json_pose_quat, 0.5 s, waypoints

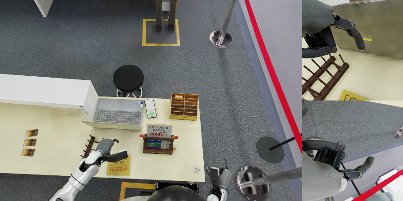R 318 -335 170, 89 30 -35, 34 -94 7, 98, tips 83 36 134, 81 157 142, 46 91 76, 21 106 83, 1 113 79. L 361 264 209, 8 -32 -95, -100 -7 -6, 78, tips 65 -74 121, 62 -164 127, 32 -104 59, 13 -114 66, -8 -116 61. Camera 71 36 1385, 47 3 -88, 6 -100 0
{"right": {"position": [0.318, -0.335, 0.170], "rotation": [0.071, -0.806, -0.163, -0.565], "gripper": 0.098, "thumb": [0.083, 0.036, 0.134], "index": [0.081, 0.157, 0.142], "middle": [0.046, 0.091, 0.076], "ring": [0.021, 0.106, 0.083], "little": [0.001, 0.113, 0.079]}, "left": {"position": [0.361, 0.264, 0.209], "rotation": [0.087, 0.717, -0.677, 0.141], "gripper": 0.078, "thumb": [0.065, -0.074, 0.121], "index": [0.062, -0.164, 0.127], "middle": [0.032, -0.104, 0.059], "ring": [0.013, -0.114, 0.066], "little": [-0.008, -0.116, 0.061]}}

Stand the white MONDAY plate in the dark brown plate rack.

{"left": {"position": [0.387, 0.232, 0.232], "rotation": [0.165, 0.713, -0.658, 0.177], "gripper": 0.070, "thumb": [0.064, -0.080, 0.120], "index": [0.061, -0.160, 0.127]}}
